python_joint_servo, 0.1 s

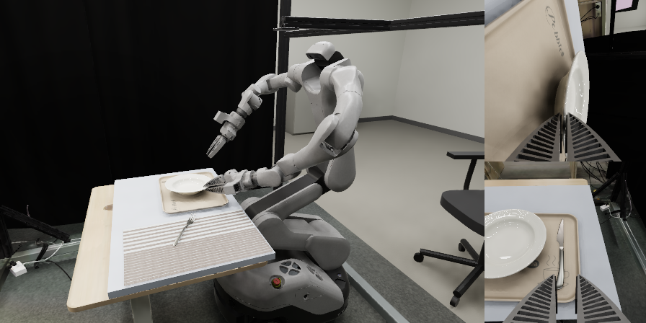R joints -116 -80 30 -149 116 -25 -63, 424 -264 122, 64 -2 -77, -3 -100 0, 27. L joints 4 53 124 -121 -158 -33 -22, 498 -48 46, 65 -68 -34, 23 -24 94, 6. Camera 777 1157 611, -32 -88 -34, -94 34 0
right.servo_j([-2.017, -1.397, 0.519, -2.596, 2.017, -0.435, -1.106])
right.gripper.move(0.027)
left.servo_j([0.075, 0.929, 2.172, -2.113, -2.762, -0.584, -0.376])
left.gripper.move(0.006)

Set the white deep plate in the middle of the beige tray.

right.gripper.move(0.028)
left.servo_j([0.104, 0.940, 2.152, -2.109, -2.738, -0.577, -0.358])
left.gripper.move(0.000)
